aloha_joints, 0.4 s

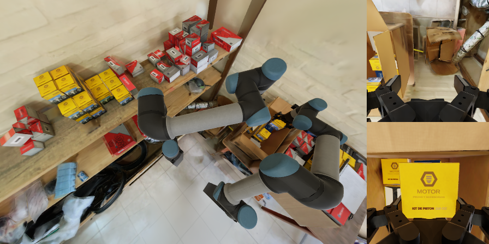R joints -183 -62 75 -103 -90 4, 687 -209 224, 1 0 -100, -12 -99 0, 76. L joints -221 -95 82 -88 -82 146, 480 104 472, 24 -3 -97, 12 99 0, 85. Camera -56 142 1049, 30 25 -92, 65 -76 1
[-3.862, -1.654, 1.423, -1.542, -1.437, 2.554, 1.00, -3.201, -1.087, 1.308, -1.796, -1.567, 0.065, 0.89]

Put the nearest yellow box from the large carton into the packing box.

[-3.862, -1.654, 1.423, -1.542, -1.437, 2.554, 1.00, -3.199, -1.058, 1.376, -1.885, -1.568, 0.064, 0.89]
